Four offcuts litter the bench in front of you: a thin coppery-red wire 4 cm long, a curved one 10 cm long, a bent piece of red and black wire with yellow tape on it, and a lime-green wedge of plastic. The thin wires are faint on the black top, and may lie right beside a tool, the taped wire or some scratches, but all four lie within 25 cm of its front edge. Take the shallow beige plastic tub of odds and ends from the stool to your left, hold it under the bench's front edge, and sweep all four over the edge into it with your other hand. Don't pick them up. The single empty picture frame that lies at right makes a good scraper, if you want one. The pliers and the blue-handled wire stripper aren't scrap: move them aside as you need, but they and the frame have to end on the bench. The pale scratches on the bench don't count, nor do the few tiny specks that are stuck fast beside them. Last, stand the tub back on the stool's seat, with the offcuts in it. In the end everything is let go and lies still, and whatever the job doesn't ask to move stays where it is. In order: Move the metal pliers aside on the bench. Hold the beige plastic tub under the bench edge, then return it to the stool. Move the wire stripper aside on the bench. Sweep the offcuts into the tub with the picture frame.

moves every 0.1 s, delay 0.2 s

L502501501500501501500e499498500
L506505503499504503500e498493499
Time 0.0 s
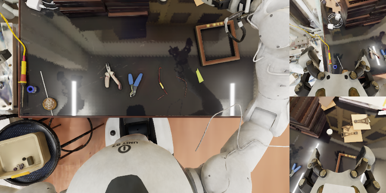C592 R562611333468561573592502539121e610619231 L395603284512559580599501485121e366612175

L511510505498508505500e496485498
L515515506497511507500e495479496
L517522504496514508500e494473494
L517528500495515507500e495468491
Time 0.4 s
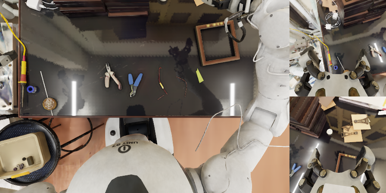C592 R562611333468561573592502539121e610619231 L399606285515561578597506476121e365608174

L513534495493515505500e496465489
L509538490492515502500e498462487
L502538484491513499500e500461485
L495536477491509497500e503461483
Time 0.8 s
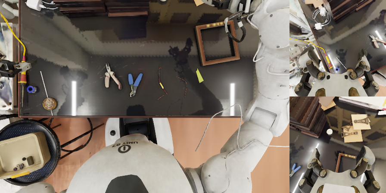C592 R562611333468561573592502539121e610619231 L407617285528568568588510454121e364596171

L489529473492506494500e506460480
L484526470492503492500e508462480
L479521469493499490500e510467480
L478512471494496490500e511472480
